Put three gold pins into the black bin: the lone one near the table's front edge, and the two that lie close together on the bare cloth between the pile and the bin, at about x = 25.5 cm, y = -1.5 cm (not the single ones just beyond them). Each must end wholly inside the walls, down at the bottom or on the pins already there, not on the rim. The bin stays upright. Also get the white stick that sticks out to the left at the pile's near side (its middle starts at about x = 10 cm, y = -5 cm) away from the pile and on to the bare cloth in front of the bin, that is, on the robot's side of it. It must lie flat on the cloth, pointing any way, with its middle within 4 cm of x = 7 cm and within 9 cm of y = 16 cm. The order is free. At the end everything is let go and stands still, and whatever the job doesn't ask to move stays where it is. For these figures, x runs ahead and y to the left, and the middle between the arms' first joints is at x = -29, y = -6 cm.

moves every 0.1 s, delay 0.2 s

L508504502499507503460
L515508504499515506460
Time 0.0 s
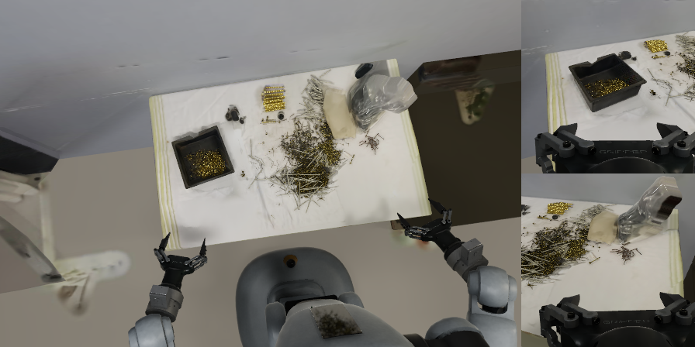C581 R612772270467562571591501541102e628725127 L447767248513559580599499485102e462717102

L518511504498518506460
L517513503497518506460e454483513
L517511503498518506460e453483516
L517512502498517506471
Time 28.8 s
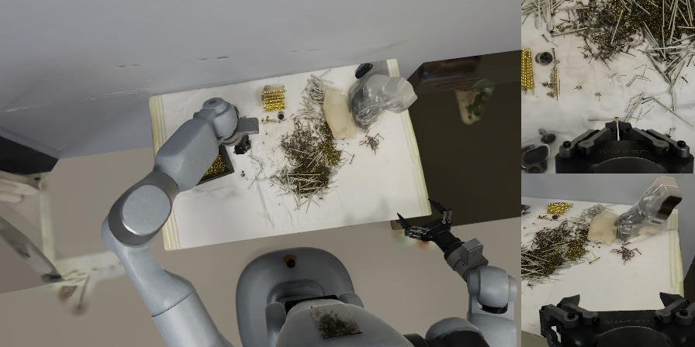C581 R612772270467562571591501541102e628725127 L489792317524597501503500400004e439666250

L469493497
L468495498500499501497
L467498497
L466499499
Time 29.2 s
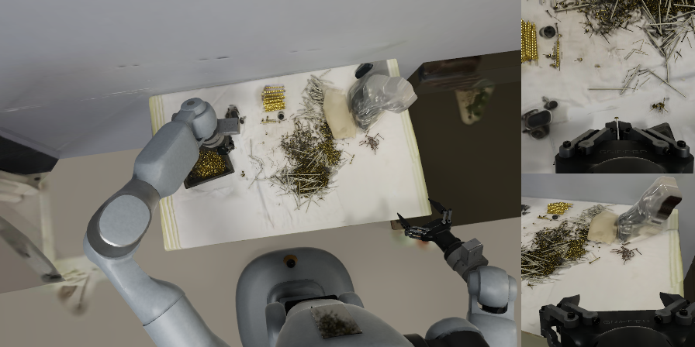C581 R612772270467562571591501541102e628725127 L476789316523597501505499400004e432666245

L466504499500498501497e485509489
L467510499e486512490
L476515499500498501497
L481516500
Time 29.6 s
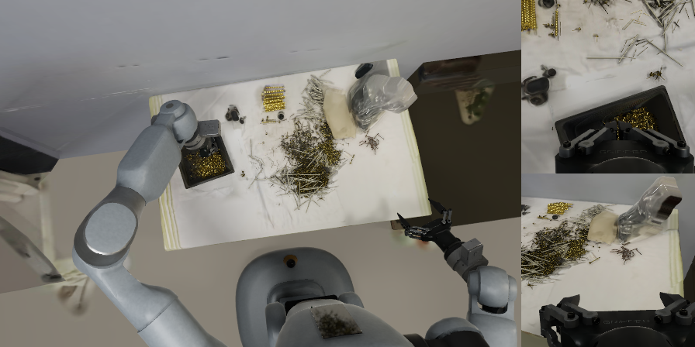C581 R612772270467562571591501541102e628725127 L463790314522598501506499400004e427667241

L486515500
L490509501
L491507501
L492507502
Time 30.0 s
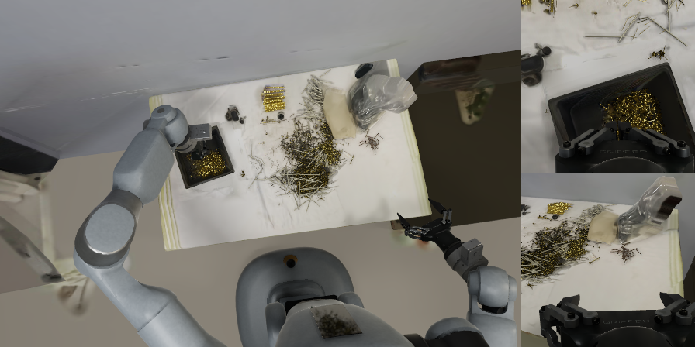C581 R612772270467562571591501541102e628725127 L457796313521598500507499400004e426671241

L492509501501499500497
L493507501
L494505501
L495504501
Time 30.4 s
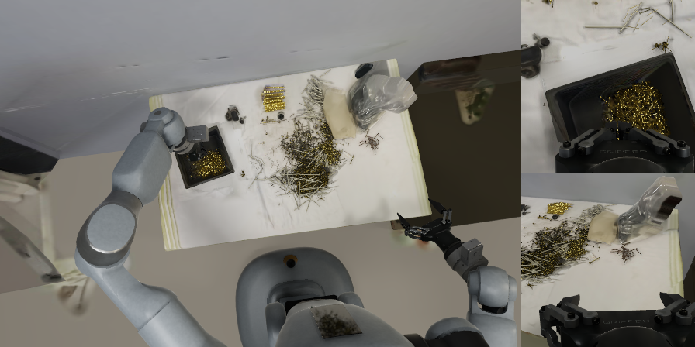C581 R612772270467562571591501541102e628725127 L454799313521598501508499400004e425673240

L495505501500499501497
L495505501
L496505502
L497502502
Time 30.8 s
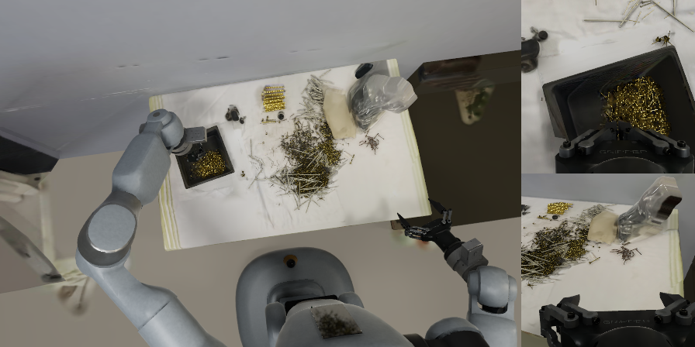C581 R612772270467562571591501541102e628725127 L453801313521598501508499400004e425674240

L499500502e497504498
L499499502e497503498
hold
hold
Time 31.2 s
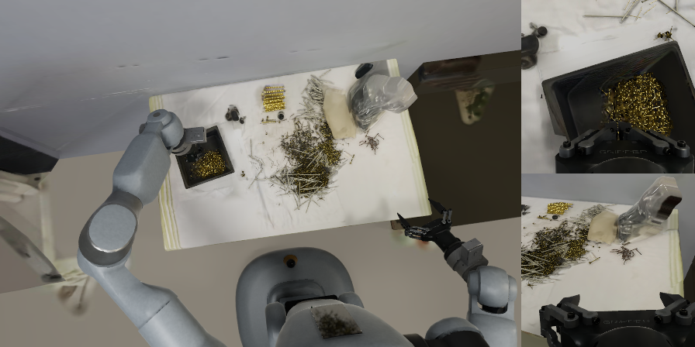C581 R612772270467562571591501541102e628725127 L452802313520598501508499400004e425675240

hold
L499499501500499500514
L499499501500499500512
L499498500500500500509
L500496500
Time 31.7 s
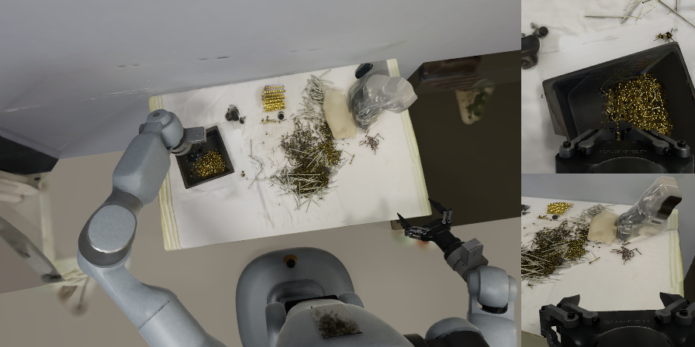C581 R612772270467562571591501541102e628725127 L452802313520598501509499400009e425675240

L509487496500500501500
L518479492500499502500
L526477489501500502500
L527479487
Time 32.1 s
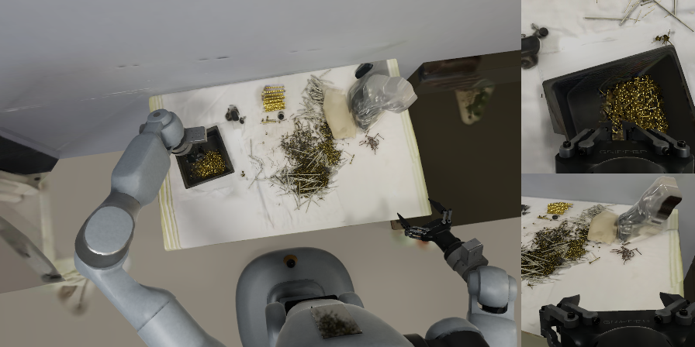C581 R612772270467562571591501541102e628725127 L453799312519598501510499401014e424673239

L528483485499501502500
L529485486
L533489485500500502500e499495498
L532492484e500497499
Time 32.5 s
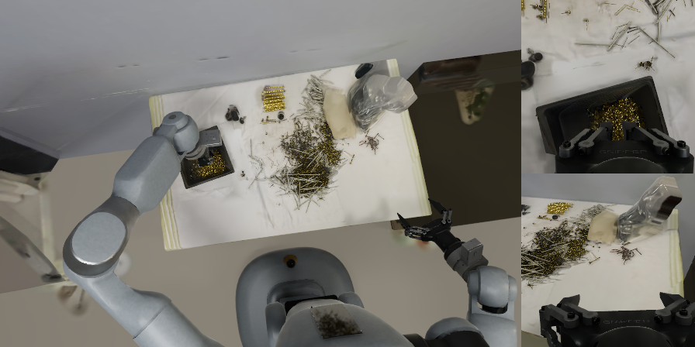C581 R612772270467562571591501541102e628725127 L463791307516599501511499401014e423666237

L534496483500501501500
L532499484500500503500
L534500484
L533500483500501502500
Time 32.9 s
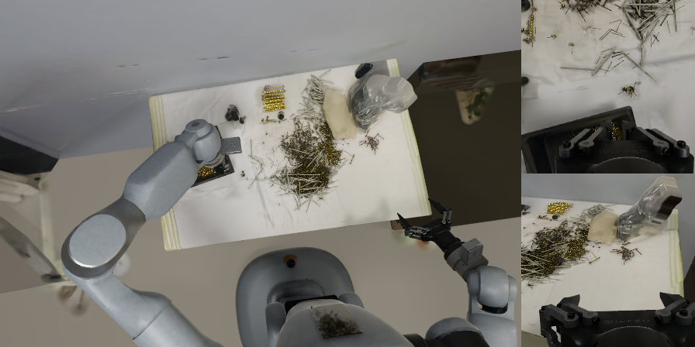C581 R612772270467562571591501541102e628725127 L474789301512599501513500401014e424664238

L532504483e515495512
L534505483499501502500e519493515
L528507484499500503500
L529509485500500503500
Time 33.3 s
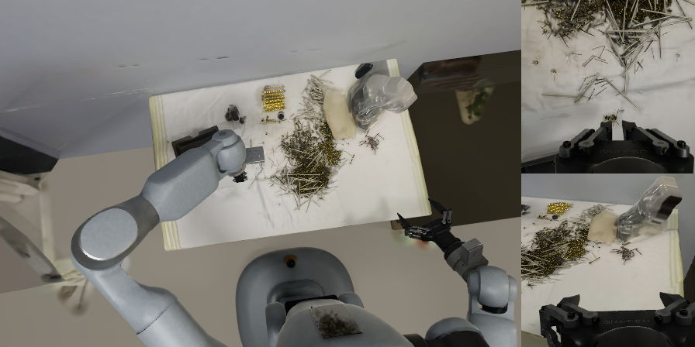C581 R612772270467562571591501541102e628725127 L488790295510600501513499401014e428663242

L529512483e534483520
L526511485500501503500
L523512486500500504500
L527513485e538490517
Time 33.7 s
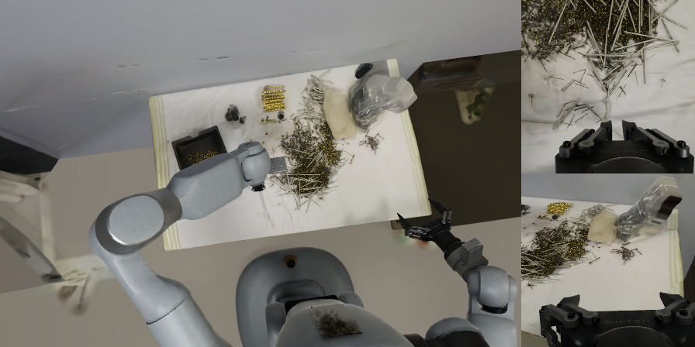C581 R612772270467562571591501541102e628725127 L500794289507600500514499401014e439660249

L515507491e529488511
L510506494501500502500
L512508494501499503500
L518509489e526498509
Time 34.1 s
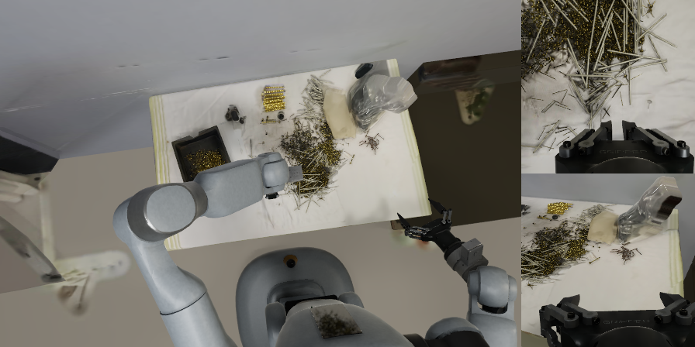C581 R612772270467562571591501541102e628725127 L508798284504600500515500401014e452656254

L511504495e525490506
L504505499
L504507498500500502500
L506508497e521497505
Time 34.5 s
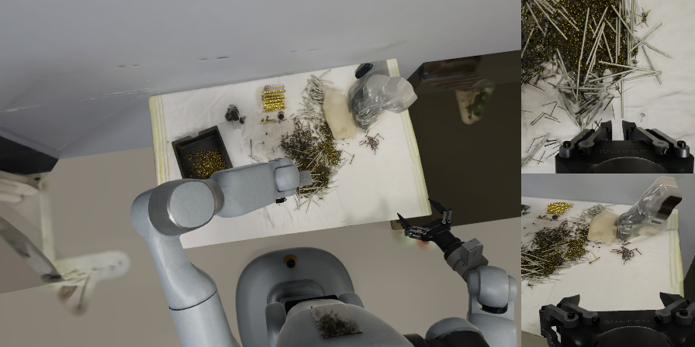C581 R612772270467562571591501541102e628725127 L513800281502600500515500401014e460655257

L506505500e522493504
L501504502
L501504501
L503504499
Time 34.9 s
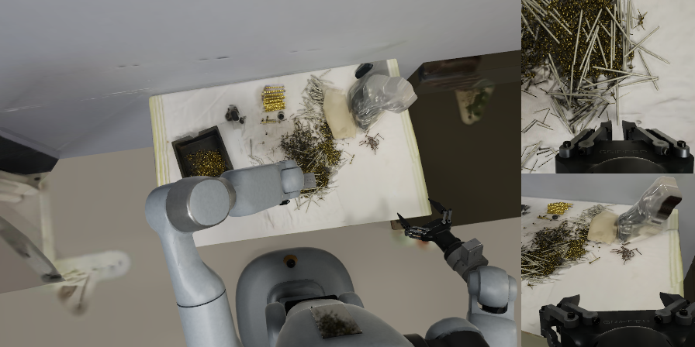C581 R612772270467562571591501541102e628725127 L516803280501600499516499401014e466655259

L504504499500500501500e513499502
L504504500e514498502
L501501503
L498500503
